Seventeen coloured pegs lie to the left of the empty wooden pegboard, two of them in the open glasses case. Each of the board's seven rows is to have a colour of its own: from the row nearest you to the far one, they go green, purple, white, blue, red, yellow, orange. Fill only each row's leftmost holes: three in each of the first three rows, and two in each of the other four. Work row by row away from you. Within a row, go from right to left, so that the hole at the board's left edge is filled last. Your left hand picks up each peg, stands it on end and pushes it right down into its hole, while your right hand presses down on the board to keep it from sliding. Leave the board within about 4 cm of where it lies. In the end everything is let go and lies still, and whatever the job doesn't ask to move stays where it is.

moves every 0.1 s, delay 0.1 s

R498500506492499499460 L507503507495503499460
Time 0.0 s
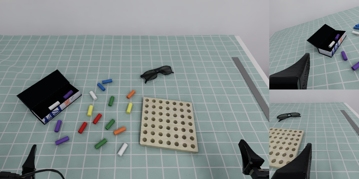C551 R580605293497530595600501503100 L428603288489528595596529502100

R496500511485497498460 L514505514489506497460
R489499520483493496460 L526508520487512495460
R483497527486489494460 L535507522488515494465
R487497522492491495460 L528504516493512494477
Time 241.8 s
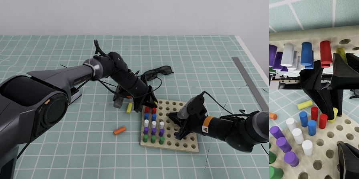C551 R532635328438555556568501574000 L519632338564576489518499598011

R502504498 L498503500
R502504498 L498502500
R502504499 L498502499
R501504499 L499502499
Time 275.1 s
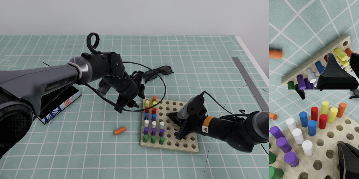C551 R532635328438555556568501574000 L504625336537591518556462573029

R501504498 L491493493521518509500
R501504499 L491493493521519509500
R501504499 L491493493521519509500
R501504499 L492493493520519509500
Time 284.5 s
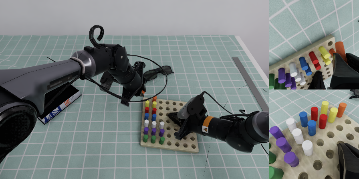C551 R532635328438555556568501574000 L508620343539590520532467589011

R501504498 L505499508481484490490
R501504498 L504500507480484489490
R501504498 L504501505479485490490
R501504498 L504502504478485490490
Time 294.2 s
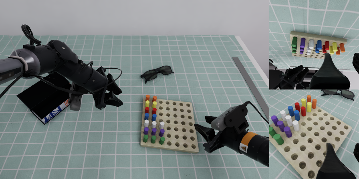C551 R552621316453554570581494558040 L489613331562578504489504599039

R497490507504499503500
R498495504
R499499501
hold
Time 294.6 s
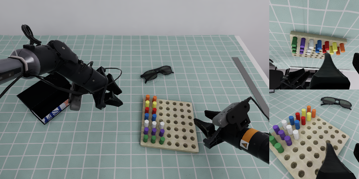C551 R551618318451549572581494559040 L489613331562578504489504599039

hold
hold
hold
hold
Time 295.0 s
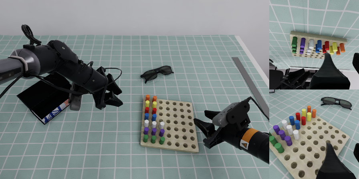C551 R551618318451549572581494559040 L489613331562578504489504599039

hold
hold
hold
hold
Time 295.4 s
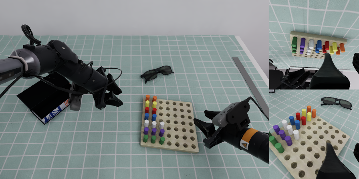C551 R551618318451549572581494559040 L489613331562578504489504599039

hold
hold
hold
hold
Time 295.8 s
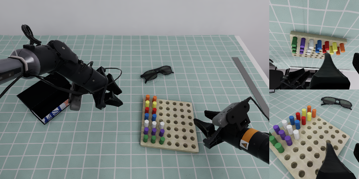C551 R551618318451549572581494559040 L489613331562578504489504599039

done
